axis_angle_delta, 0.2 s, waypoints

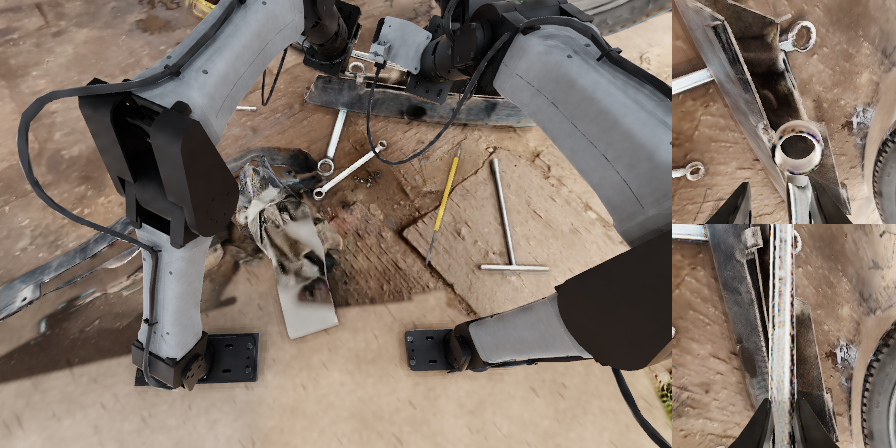R 466 -162 229, 67 4 -74, 72 -30 63, 12. L 529 -35 205, 51 -30 -80, 71 -39 59, 30. Camera 55 1 598, 33 -3 -94, -3 -100 2

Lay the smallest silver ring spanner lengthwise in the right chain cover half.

right position: 2.6 -1.5 0.1; rotation: -0.30 0.20 0.93 4.3; gripper: 0.0
left position: 0.6 4.4 1.5; rotation: 0.41 -0.45 -0.79 12.3; gripper: 3.0
